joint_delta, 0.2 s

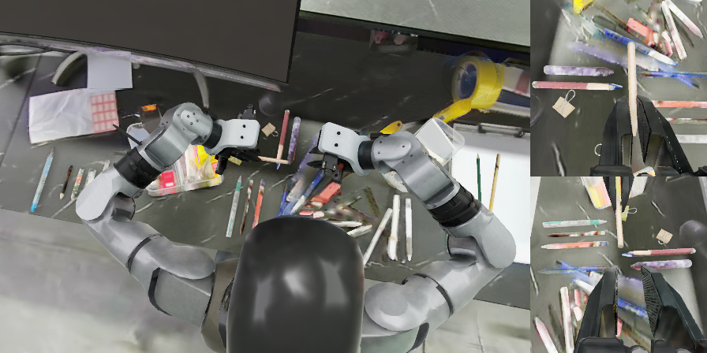R joints -64 -59 39 -21 52 52 47, 252 -20 131, 3 72 -69, 100 -5 -1, 19. L joints -45 69 -31 -15 -35 33 -68, 247 84 95, -1 -72 -69, -100 -2 4, 6. Camera 64 39 748, 22 4 -98, 18 -98 0

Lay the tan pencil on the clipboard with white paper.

R497565530516436508512501 L459458474478519551525494
